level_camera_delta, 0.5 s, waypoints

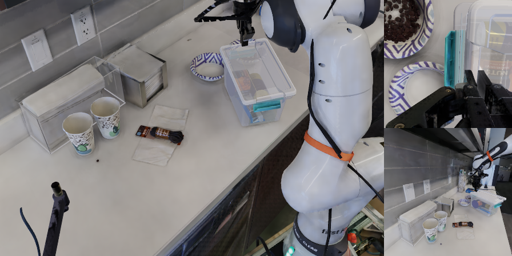R 166 840 1158, 7 100 1, 22 0 -98, 9. Camera 1011, -1 74 68, 100 1 0

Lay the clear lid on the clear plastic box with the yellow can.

R503516518501501503491
